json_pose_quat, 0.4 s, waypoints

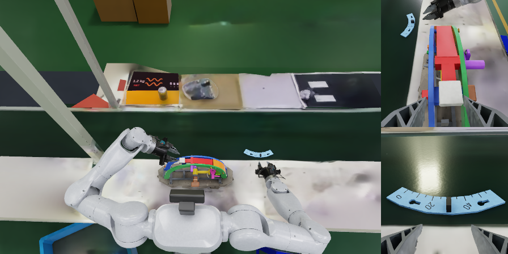R 428 -426 43, 87 4 -49, 3 -100 -2, 45. L 345 75 280, -1 -73 -68, -100 0 2, 35. Camera -124 -32 1317, 53 4 -85, 3 -100 -2
{"right": {"position": [0.428, -0.426, 0.043], "rotation": [0.017, -0.862, -0.007, -0.506], "gripper": 0.045}, "left": {"position": [0.345, 0.075, 0.280], "rotation": [0.287, 0.650, -0.647, 0.277], "gripper": 0.035}}

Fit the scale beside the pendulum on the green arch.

{"right": {"position": [0.437, -0.428, 0.041], "rotation": [0.008, -0.864, -0.011, -0.503], "gripper": 0.046}, "left": {"position": [0.345, 0.075, 0.279], "rotation": [0.286, 0.648, -0.650, 0.275]}}
